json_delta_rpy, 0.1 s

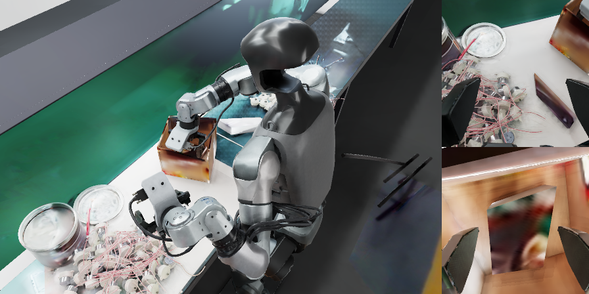R 289 42 54, -3 17 -98, 98 21 0, 74. L 155 285 193, 78 -27 -57, -32 -95 1, 82. Camera -207 530 833, 40 -54 -74, -80 -60 0

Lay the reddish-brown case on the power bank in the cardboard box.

{"right": {"position": {"x": 0.3, "y": 0.0, "z": 1.5}}}
